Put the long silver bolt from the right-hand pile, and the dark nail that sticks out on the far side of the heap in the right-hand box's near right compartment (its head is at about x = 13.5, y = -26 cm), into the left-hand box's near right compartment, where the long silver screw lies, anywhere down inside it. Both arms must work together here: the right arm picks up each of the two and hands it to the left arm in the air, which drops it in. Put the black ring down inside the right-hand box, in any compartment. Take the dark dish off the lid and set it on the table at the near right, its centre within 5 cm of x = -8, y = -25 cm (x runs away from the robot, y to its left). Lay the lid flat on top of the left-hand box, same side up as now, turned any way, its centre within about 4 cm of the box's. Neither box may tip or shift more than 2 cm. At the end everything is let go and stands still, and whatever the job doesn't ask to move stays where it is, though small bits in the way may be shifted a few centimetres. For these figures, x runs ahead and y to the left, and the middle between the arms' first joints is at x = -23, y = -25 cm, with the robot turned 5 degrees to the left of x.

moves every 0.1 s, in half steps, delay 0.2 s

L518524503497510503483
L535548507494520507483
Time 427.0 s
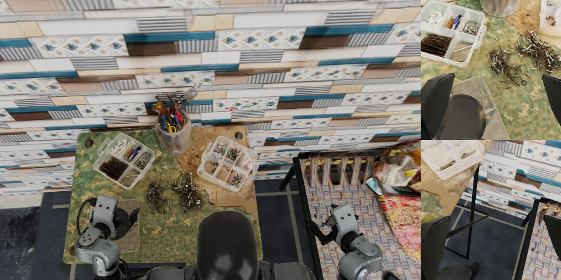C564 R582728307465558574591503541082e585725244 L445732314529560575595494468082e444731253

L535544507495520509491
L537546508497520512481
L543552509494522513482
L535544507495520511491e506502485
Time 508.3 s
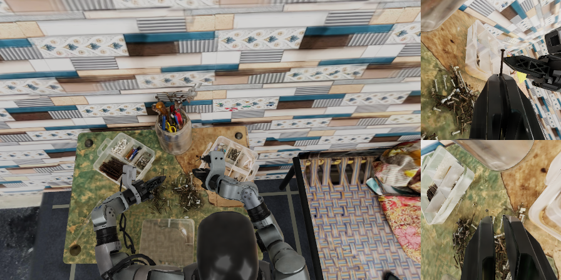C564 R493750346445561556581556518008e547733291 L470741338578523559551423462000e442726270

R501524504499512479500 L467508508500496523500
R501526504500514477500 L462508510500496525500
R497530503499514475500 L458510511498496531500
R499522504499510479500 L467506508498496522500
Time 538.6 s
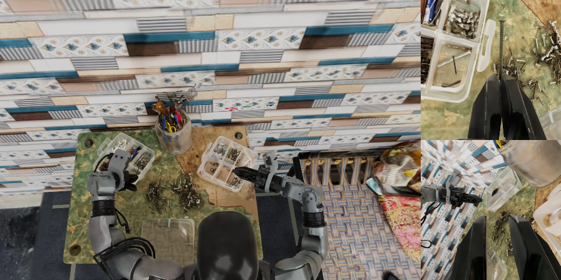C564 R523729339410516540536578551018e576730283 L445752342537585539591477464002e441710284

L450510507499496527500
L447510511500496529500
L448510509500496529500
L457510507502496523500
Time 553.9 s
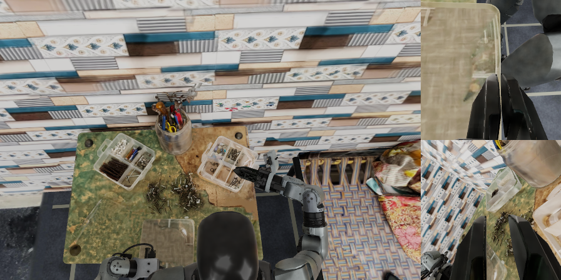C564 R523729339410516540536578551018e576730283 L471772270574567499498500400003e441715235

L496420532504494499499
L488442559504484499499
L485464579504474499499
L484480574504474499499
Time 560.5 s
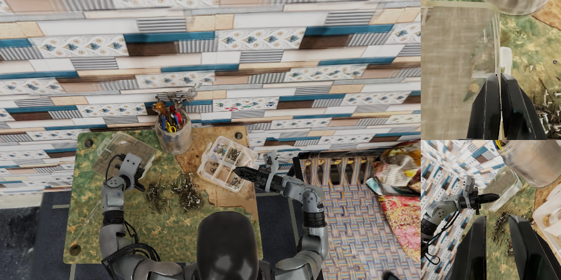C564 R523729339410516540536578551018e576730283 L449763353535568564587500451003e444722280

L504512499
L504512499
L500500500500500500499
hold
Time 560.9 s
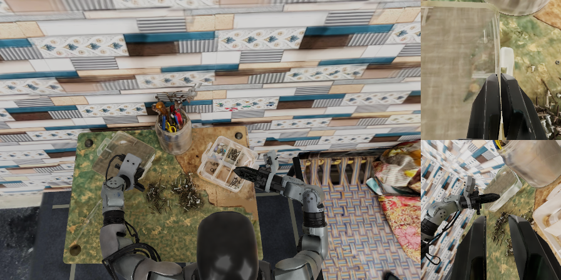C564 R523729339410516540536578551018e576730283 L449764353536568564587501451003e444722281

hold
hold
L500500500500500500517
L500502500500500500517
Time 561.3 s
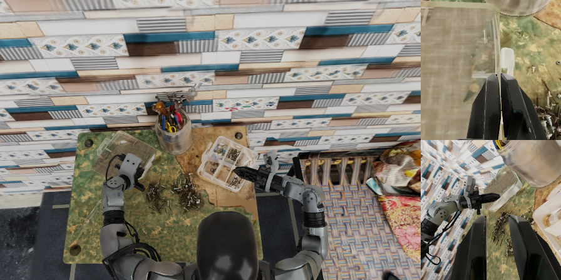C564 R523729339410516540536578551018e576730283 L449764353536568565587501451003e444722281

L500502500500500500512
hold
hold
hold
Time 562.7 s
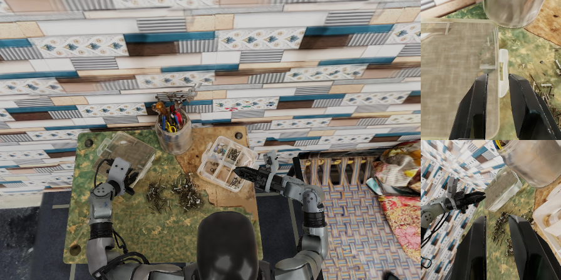C564 R523729339410516540536578551018e576730283 L445751347539559571588500452018e438719271

L499492502
L498494499
hold
hold
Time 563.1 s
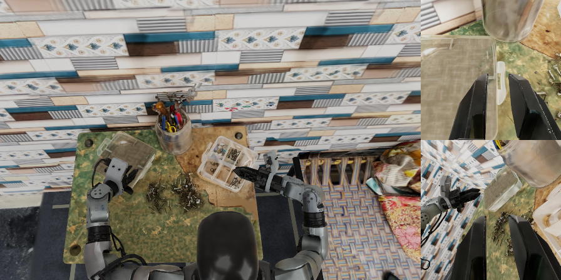C564 R523729339410516540536578551018e576730283 L446746347540554574587501451018e438718269

hold
hold
hold
hold
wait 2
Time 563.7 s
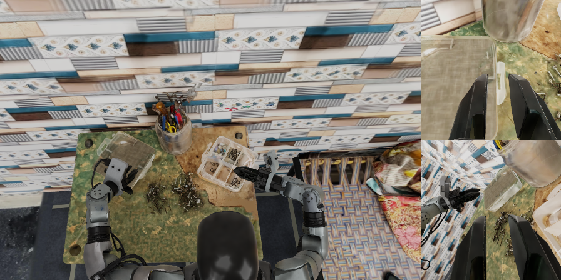C564 R523729339410516540536578551018e576730283 L445746347541554574587501451018e438718269

hold
hold
hold
hold
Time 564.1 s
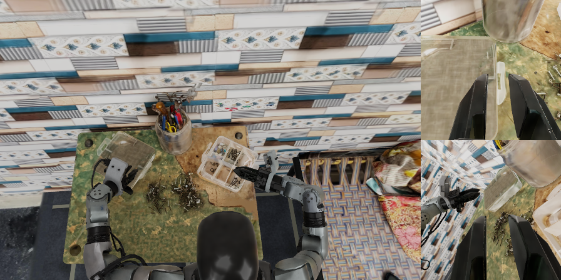C564 R523729339410516540536578551018e576730283 L445746347541554574587501451018e437718269

done
